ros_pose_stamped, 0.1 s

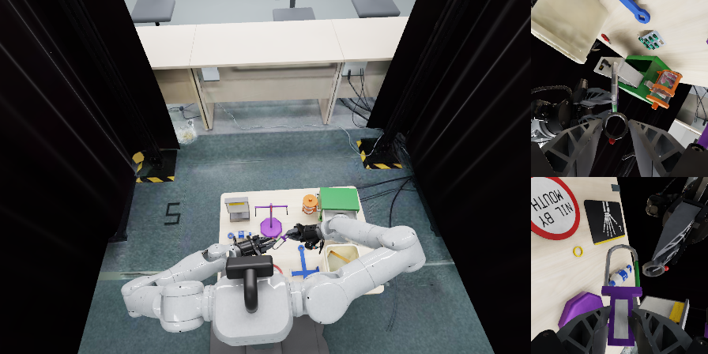R 333 -157 200, 16 81 -57, 24 53 81, 22. L 310 -76 206, 33 -92 -21, 79 39 -47, 25. Camera -155 -43 1414, 56 -1 -83, -5 -100 -2
right_pose: {position: {x: 0.3334, y: -0.1567, z: 0.2003}, orientation: {x: 0.142, y: 0.874, z: 0.464, w: 0.014}}
right_gripper: {position: 0.0215}
left_pose: {position: {x: 0.3098, y: -0.0764, z: 0.2064}, orientation: {x: 0.276, y: 0.726, z: -0.480, w: 0.408}}
left_gripper: {position: 0.0251}

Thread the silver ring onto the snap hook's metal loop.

right_pose: {position: {x: 0.3334, y: -0.1566, z: 0.2003}, orientation: {x: 0.142, y: 0.875, z: 0.463, w: 0.014}}
right_gripper: {position: 0.0000}
left_pose: {position: {x: 0.3056, y: -0.0821, z: 0.1975}, orientation: {x: 0.275, y: 0.727, z: -0.481, w: 0.406}}
left_gripper: {position: 0.0000}
